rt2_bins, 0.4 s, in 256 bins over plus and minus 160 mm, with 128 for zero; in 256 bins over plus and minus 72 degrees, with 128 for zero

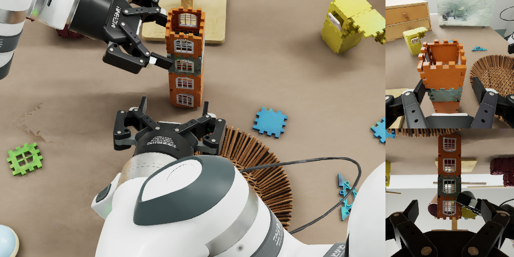R 444 45 167, 91 -7 -41, 7 100 -1, 87. L 564 55 151, -10 -90 -42, -99 11 0, 76. Camera -7 2 867, 50 2 -86, 4 -100 0

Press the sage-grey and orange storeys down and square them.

0 128 128 128 128 128 128 0 127 122 125 128 128 128 32
